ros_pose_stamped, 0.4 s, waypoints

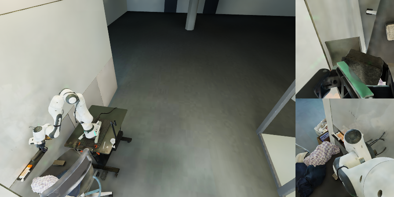R 413 -282 166, 16 -24 -96, 18 96 -21, 52. Camera 980 988 1608, -74 -17 -65, -22 97 0
pose: {position: {x: 0.4128, y: -0.2822, z: 0.1657}, orientation: {x: 0.080, y: 0.986, z: -0.116, w: 0.089}}
gripper: {position: 0.0521}

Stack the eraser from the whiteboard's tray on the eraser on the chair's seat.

pose: {position: {x: 0.4091, y: -0.1529, z: 0.1626}, orientation: {x: 0.288, y: 0.944, z: -0.145, w: 0.065}}
gripper: {position: 0.0130}
